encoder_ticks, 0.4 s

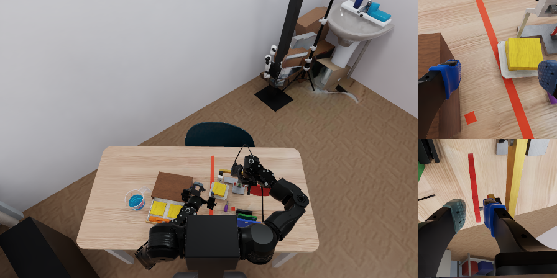R joints 76 47 -77 90 64 37 -87, 317 -182 231, 10 -22 -97, 97 -19 14, 21. L joints -5 -24 40 102 -22 23 26, 302 43 147, 79 -25 -57, -30 -95 0, 82. Camera -180 -2 1279, 57 1 -82, 1 -100 -1
2913,2584,1177,3076,2777,2466,1059,21,1996,1774,2508,3205,1803,2313,2345,82

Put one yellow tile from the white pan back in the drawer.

2913,2584,1177,3076,2777,2466,1059,22,1936,1898,2553,3018,1825,2306,2272,82
